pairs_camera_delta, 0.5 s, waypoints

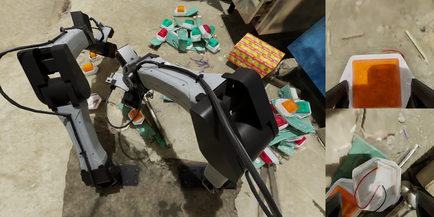R -130 -47 541, -40 25 88, 27 -88 38, 75. L -273 -307 678, 19 -23 95, 94 31 -11, 63. Camera 563, 1 -37 -93

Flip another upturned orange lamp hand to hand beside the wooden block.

R: position x=-8 y=+8 z=+25 rotation rx=+1.1 ry=+1.6 rz=-0.1 grip=+1 | L: position x=-2 y=+6 z=-22 rotation rx=-0.7 ry=+0.3 rz=-0.8 grip=+1
